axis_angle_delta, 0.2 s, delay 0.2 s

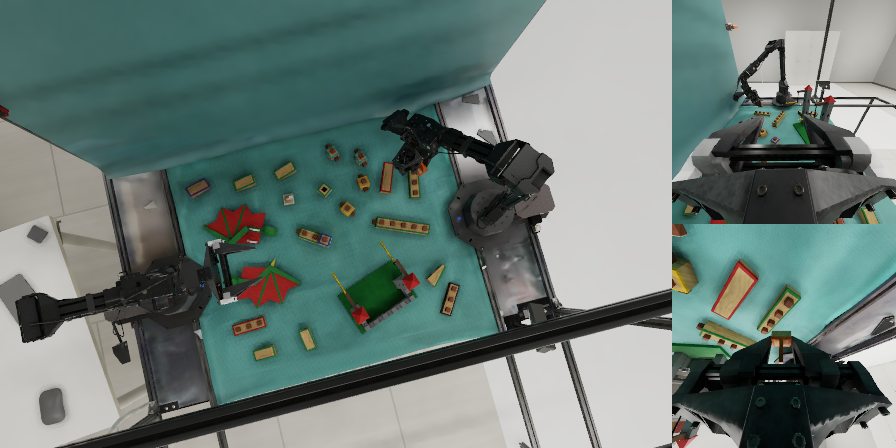R 175 -309 79, -35 -13 -93, 40 -92 -2, 30. L 0 189 306, 0 -100 2, -100 0 2, 66. Camera -94 22 1495, 12 -4 -99, -24 -97 1

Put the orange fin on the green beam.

right position: 0.2 0.9 -0.2; rotation: -0.05 0.24 -0.97 29.0; gripper: 0.0
left position: 0.0 0.0 0.0
